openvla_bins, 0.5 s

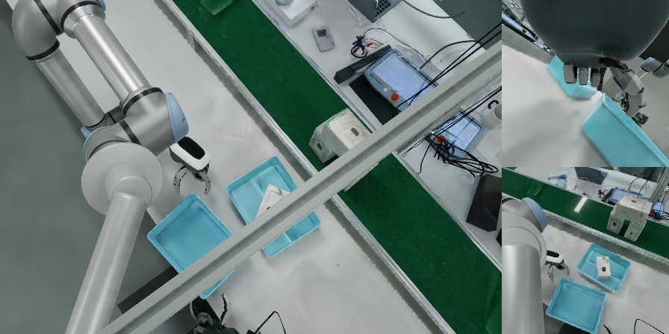R -146 468 1315, -22 -95 23, -97 20 -13, 96, tips 39 54 200, 47 167 207, 32 113 125, 3 132 142, -23 143 118. L -214 79 1428, -4 100 8, 98 3 19, 89, tips -28 64 201, -35 168 209, -19 114 124, -3 124 104, 16 127 84. Camera 1516, 0 -27 -96

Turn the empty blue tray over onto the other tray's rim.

126 129 149 128 128 128 255 128 128 128 128 128 128 128 128 128 128 128 128 128 128 128 128 138 148 128 128 128 250 128 128 128 128 128 128 128 128 128 128 128 128 128 128 128
